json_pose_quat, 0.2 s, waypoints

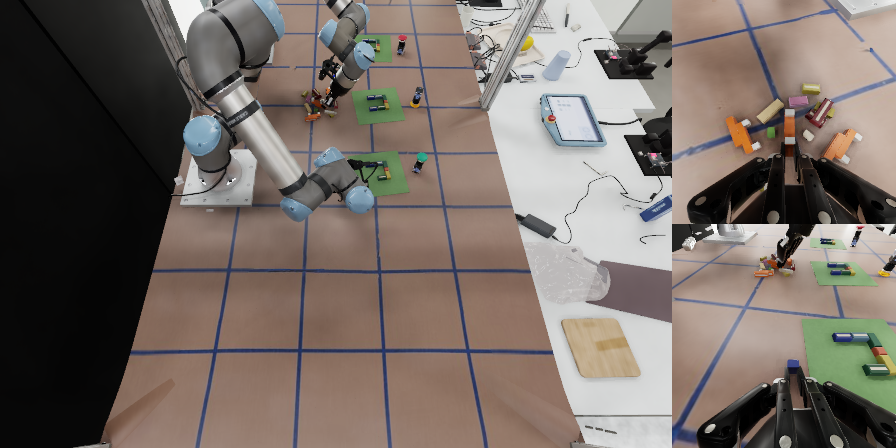R 449 -407 28, -11 70 -71, 99 16 1, 15. L 365 -14 20, -47 18 -87, 36 93 0, 14. Camera 416 -1107 1033, 0 47 -88, 100 1 0
{"right": {"position": [0.449, -0.407, 0.028], "rotation": [0.287, -0.596, -0.707, -0.251], "gripper": 0.015}, "left": {"position": [0.365, -0.014, 0.020], "rotation": [0.254, -0.176, -0.950, -0.049], "gripper": 0.014}}

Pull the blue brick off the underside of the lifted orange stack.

{"right": {"position": [0.449, -0.409, 0.021], "rotation": [0.292, -0.601, -0.700, -0.251], "gripper": 0.014}, "left": {"position": [0.364, -0.013, 0.019], "rotation": [0.255, -0.176, -0.949, -0.050], "gripper": 0.027}}
